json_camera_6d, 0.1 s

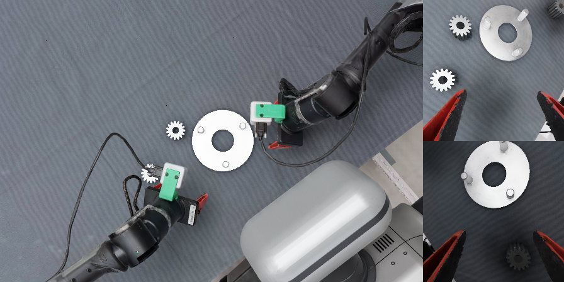R 132 -26 1253, -41 22 88, 4 -96 26, 71. L -56 106 1226, 33 -31 89, 93 25 -26, 81. Camera 1344, 0 -6 -100
{"right": {"position": [0.132, -0.026, 1.253], "rotation": [-0.910, -0.142, -0.390, 0.038, -0.965, 0.261], "gripper": 0.071}, "left": {"position": [-0.056, 0.106, 1.226], "rotation": [0.137, -0.917, -0.374, 0.933, 0.246, -0.262], "gripper": 0.081}}

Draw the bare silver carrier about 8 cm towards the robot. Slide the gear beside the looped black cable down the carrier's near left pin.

{"right": {"position": [0.122, -0.026, 1.256], "rotation": [-0.904, -0.092, -0.418, -0.018, -0.968, 0.252], "gripper": 0.065}, "left": {"position": [-0.068, 0.101, 1.233], "rotation": [0.168, -0.902, -0.398, 0.923, 0.286, -0.258], "gripper": 0.081}}
